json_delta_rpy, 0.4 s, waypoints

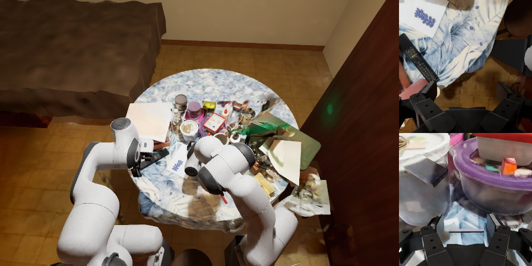R 609 -9 23, 83 -14 -53, -18 -98 -1, 61. L 324 274 297, -4 0 -100, -100 -1 4, 85. Camera -126 4 1250, 56 -1 -83, -2 -100 0

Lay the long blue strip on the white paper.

{"right": {"position": {"x": -2.9, "y": -1.6, "z": -5.3}, "rotation": {"roll": -0.1, "pitch": 0.2, "yaw": -0.1}}}
